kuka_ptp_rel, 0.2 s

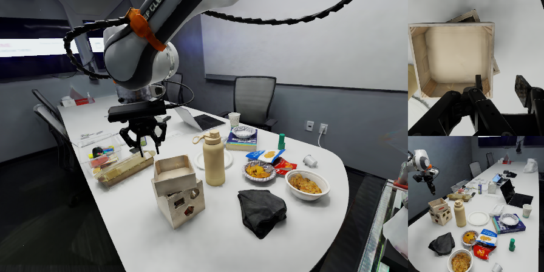R joints 22 31 6 -96 -5 128 56, 606 306 274, 0 0 -100, 44 90 0, 45. Camera 108 469 542, 71 -56 -42, -65 -76 -9

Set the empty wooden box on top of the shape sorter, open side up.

PTP_REL {A1 0.01, A2 0.06, A3 -0.04, A4 0.07, A5 0.01, A6 -0.03, A7 0.00}
GRIP(44.0)
